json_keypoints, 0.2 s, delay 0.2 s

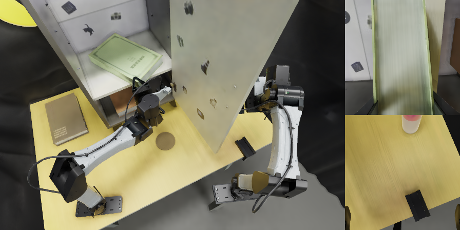R 272 -356 303, 45 0 -89, -3 -100 -2, 98. L 391 83 352, 94 34 -1, -2 3 -100, 41. Camera -122 -19 971, 50 -3 -87, -10 -100 -2
{"right": {"points": [217.5, -356.4, 409.6, 273.3, -296.9, 303.7, 270.3, -414.9, 301.6]}, "left": {"points": [277.5, 42.5, 352.9, 390.0, 83.6, 321.7, 391.1, 81.8, 382.5]}}

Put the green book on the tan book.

{"right": {"points": [217.5, -356.4, 409.7, 273.3, -296.7, 303.8, 270.3, -414.9, 301.6]}, "left": {"points": [267.8, 44.1, 376.5, 382.3, 82.4, 371.4, 380.5, 81.0, 399.7]}}
